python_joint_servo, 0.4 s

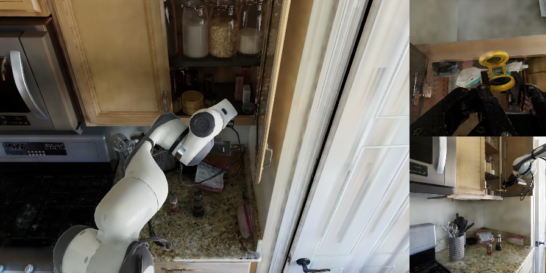R joints -20 -1 -3 -104 26 154 -31, 683 -263 586, 81 -13 -58, 16 99 1, 31. Camera -247 -249 1290, 77 3 -64, 4 -100 0
arm.servo_j([-0.343, -0.024, -0.051, -1.809, 0.454, 2.685, -0.538])
arm.gripper.move(0.031)

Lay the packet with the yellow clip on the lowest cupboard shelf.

arm.servo_j([-0.375, 0.139, -0.064, -1.565, 0.562, 2.559, -0.679])
arm.gripper.move(0.000)
